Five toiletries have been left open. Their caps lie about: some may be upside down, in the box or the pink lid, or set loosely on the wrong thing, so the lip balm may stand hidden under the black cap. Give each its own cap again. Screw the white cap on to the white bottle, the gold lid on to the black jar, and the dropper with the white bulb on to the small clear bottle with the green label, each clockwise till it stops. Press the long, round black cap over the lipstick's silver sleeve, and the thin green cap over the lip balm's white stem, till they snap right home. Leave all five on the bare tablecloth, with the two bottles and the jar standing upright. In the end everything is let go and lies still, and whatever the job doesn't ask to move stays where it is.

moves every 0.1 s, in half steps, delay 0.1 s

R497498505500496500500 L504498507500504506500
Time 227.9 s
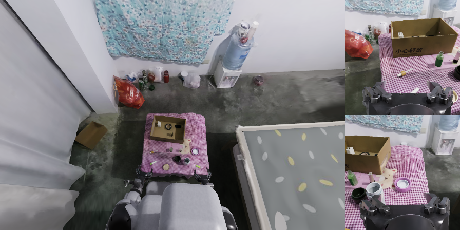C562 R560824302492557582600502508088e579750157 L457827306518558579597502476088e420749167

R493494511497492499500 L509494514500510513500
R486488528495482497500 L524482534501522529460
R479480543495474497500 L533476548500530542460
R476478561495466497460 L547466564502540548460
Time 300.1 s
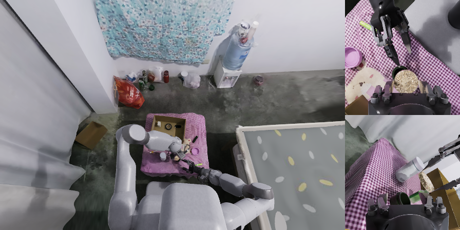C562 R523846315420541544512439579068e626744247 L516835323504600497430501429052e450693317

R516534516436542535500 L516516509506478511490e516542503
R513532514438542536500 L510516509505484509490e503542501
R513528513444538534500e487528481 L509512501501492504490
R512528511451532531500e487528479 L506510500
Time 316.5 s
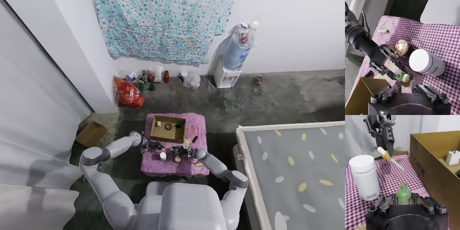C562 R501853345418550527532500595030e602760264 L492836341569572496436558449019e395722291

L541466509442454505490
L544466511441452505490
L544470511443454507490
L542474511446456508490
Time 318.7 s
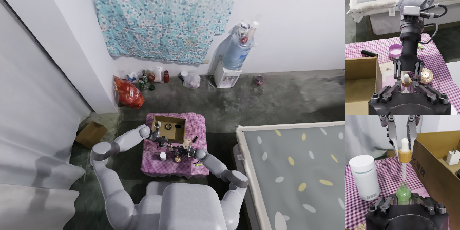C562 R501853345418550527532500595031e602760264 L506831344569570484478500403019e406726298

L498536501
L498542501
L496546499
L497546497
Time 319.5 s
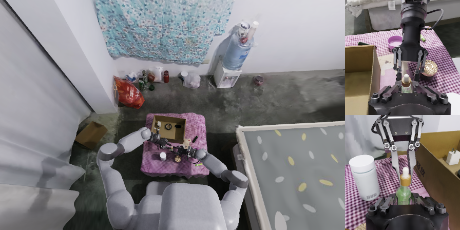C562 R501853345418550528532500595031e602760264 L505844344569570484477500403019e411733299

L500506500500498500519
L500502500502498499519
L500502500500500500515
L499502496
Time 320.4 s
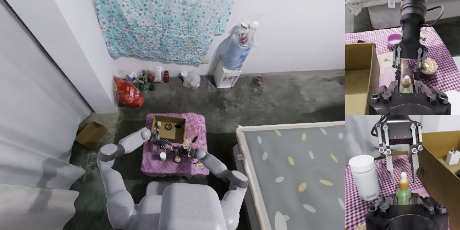C562 R501853345418550528532500595031e602760264 L505845344567573485477501403036e411732299

L501494497520518529500
L499492496529528543500
L509482497533540552500
L512482492531546561500
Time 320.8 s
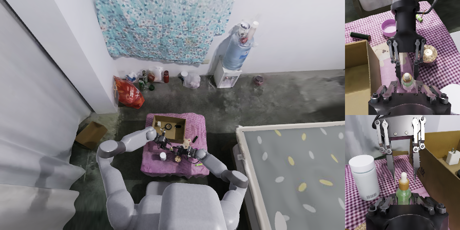C562 R501853345418550528532500595031e602760264 L503845345541591490460509409036e416724305

L511482494526544559500
L506486494520542552500
L499494498513528538500
L500496500508518523500e549494513
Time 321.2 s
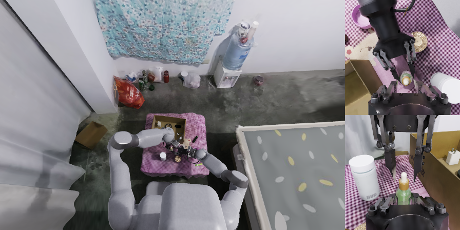C562 R501853345418550528532500595031e602760264 L505842344503600499434501425036e432715314

L492500503504508511500e516504503
hold
hold
hold
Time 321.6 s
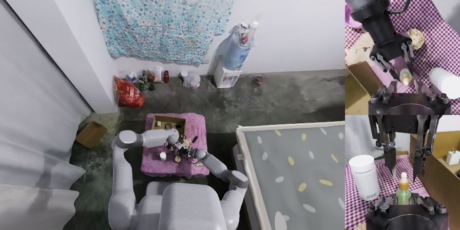C562 R501853345418550528532500595031e602760264 L504842344500600500432500427036e436715315

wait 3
L500502500500496500500
L500506500500492500500
L500510500500486500500
L500514500500482500500
L502512499500484500500
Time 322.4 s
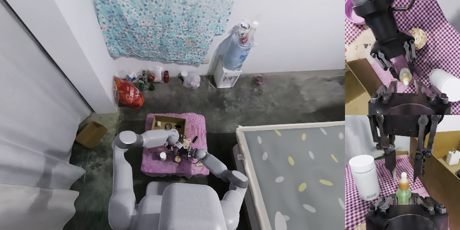C562 R501853345418550528532500595031e602760264 L504844344499600500440499420036e436717314

L502508499499488498500
L503504501499494498464
L499502503500498500464
L498500501500500500475
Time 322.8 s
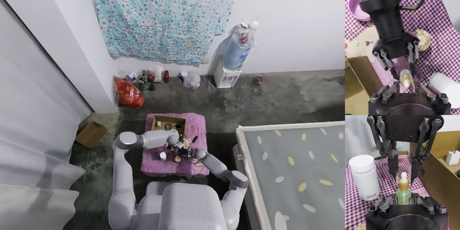C562 R501853345418550528532500595031e602760264 L504845344500600500443499418019e436718314

L500500500500500500481
L500500500500500500481
L500500500500500500481
L500504500
L500506500
L500506500500520500490
L500506500500538500490e502502499
L498506501500560500490e504498501
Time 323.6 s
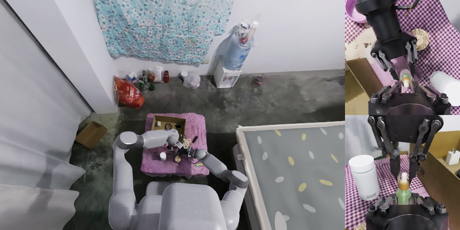C562 R501853345418550528532500595031e602760264 L504845344499600500432499426019e437717314

L498508501500574500490
L497508499500584500490
L497506499501588502490
L497506499500592500490e505494503
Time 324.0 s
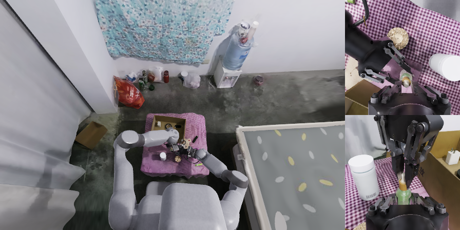C562 R501853345418550528532500595031e602760264 L505845345499600500401499487019e439714315

L496506499500596500490e500500500
L497508499500594500490
L496506499500596500490
L496504499500598500490
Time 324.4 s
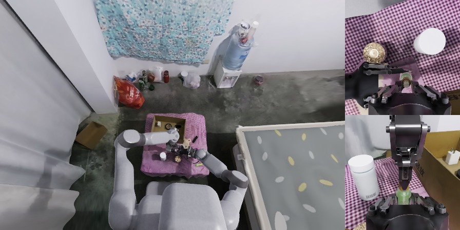C562 R501853345418550528532500595031e602760264 L505846344500600500417500556019e441711316

L496502499500594500490
L496500501501584502490
L498500501501574502490e549454509
L498500501501568502490e555450507
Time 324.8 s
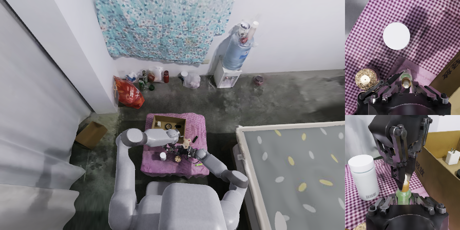C562 R501853345418550528532500595031e602760264 L504846344500600500457500590019e446706317

L496500501501564502490
L496500501500564500490
L498500501500566500490
L498500501501576502490
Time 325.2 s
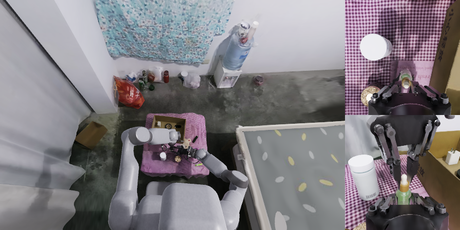C562 R501853345418550528532500595031e602760264 L504846344500600500512500599019e455699318

L498500501501586502490e519490500
L498500501501594502490e508496499
L500500500499596498490
L500500500500600500490
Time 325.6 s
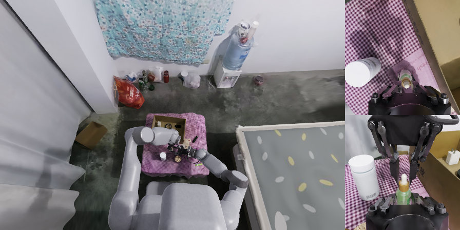C562 R501853345418550528532500595031e602760264 L504846344501600501566499575019e459697318

L498500501501600502490
L498500501500556500490e498502501
L498500501500512500490
hold
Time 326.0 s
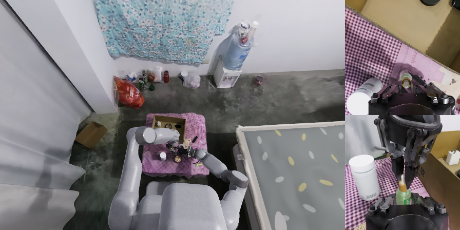C562 R501853345418550527532500595030e602760264 L504846344500600500592500540019e461696317

hold
hold
R501500502500500500514 L500500500500500500516
R501500502500500500514 L500500500500500500516
R501500502500500500512 L500500500500500500515
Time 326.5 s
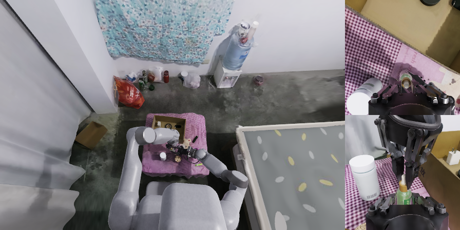C562 R500853344418550527531500595042e602760264 L504846344500600500592500540031e461696317

R505500503 L498500501500500500505
R506500504
R504500505
R503502503
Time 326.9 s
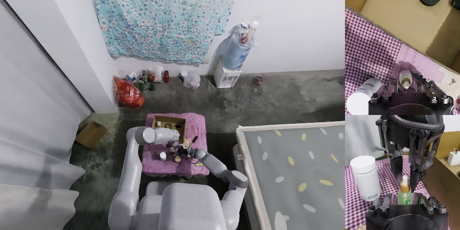C562 R500853344417550527531500595044e604759264 L504846344500600501592500540034e460694317

R506502504
R510498503 L500494500
R515496501 L500488500
R528486497 L499470498
R538478493 L499456496
R548462486 L492438490e463454498
R552448478 L487428479e454444495
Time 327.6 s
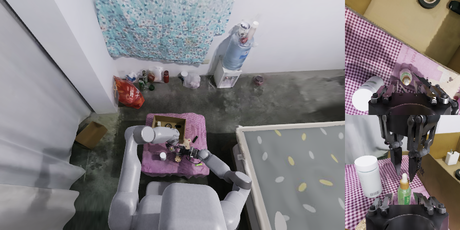C562 R508848341418550527531500595044e611755260 L502836343500600501592500540034e457688317

R547442478 L485428469
R539442478 L484434465
R525456485 L485454469
R518470492 L488468479
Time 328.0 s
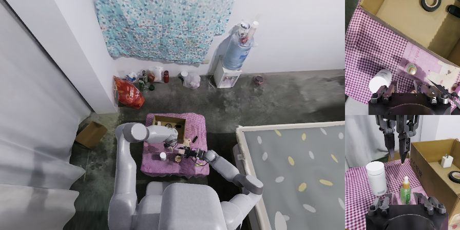C562 R515838337418550527531500595044e619750256 L500826338500600501592499540034e451679315

R508484497 L495486487
R505494503 L498494494
R504498505
R504500505
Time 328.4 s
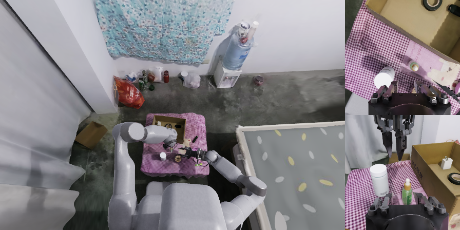C562 R516837336418550527531500595044e621748255 L499825337500600501592500540034e449677315

R504500505
R504500507
R504500507
R506500506
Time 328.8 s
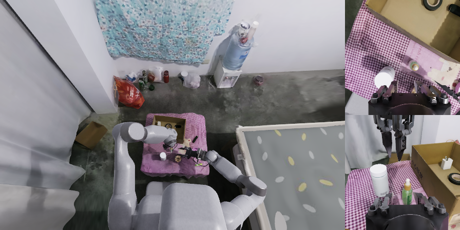C562 R516837336418550527531500595044e621748255 L499824337500600500592500540034e449677315

R506500506
R506500506
R504500507
R504500507
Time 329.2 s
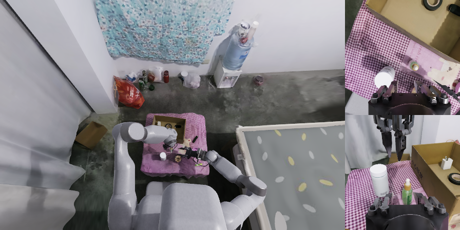C562 R516837336418550527531500595044e621748255 L499824337500600500592500540034e449677315

R504500505
R504500505
R504500505
R506500504
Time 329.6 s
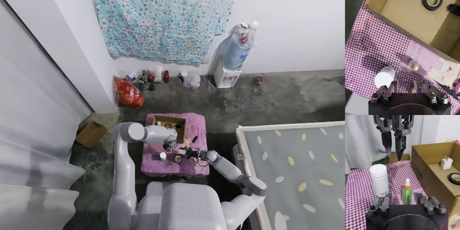C562 R516837336418550527531500595044e621748255 L499824337500600500592500540034e449677315

R506500504
R504500505
R504500505
R503500503
R503500503
R503500503
R503500503
done
